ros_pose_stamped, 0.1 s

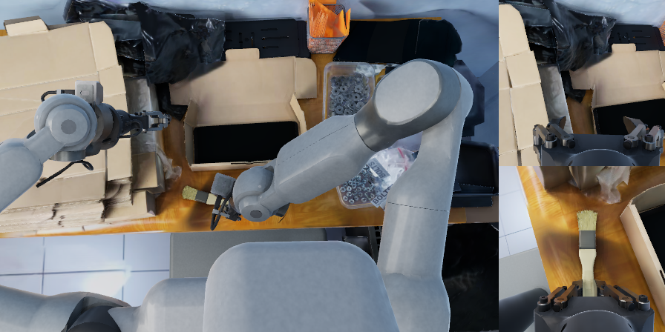R 263 50 24, 6 23 -97, 96 -29 0, 18. L 424 202 220, 35 -29 -89, -13 -96 26, 88. Camera 91 1 1241, 21 0 -98, -2 -100 0
right_pose: {position: {x: 0.2634, y: 0.0501, z: 0.0236}, orientation: {x: -0.796, y: -0.593, z: -0.096, w: 0.075}}
right_gripper: {position: 0.0185}
left_pose: {position: {x: 0.4237, y: 0.2024, z: 0.2204}, orientation: {x: 0.972, y: -0.039, z: 0.187, w: 0.140}}
left_gripper: {position: 0.0883}

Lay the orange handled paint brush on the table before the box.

right_pose: {position: {x: 0.2620, y: 0.0522, z: 0.0173}, orientation: {x: -0.795, y: -0.594, z: -0.097, w: 0.076}}
right_gripper: {position: 0.0000}
left_pose: {position: {x: 0.4236, y: 0.2025, z: 0.2203}, orientation: {x: 0.972, y: -0.039, z: 0.187, w: 0.140}}
left_gripper: {position: 0.0894}
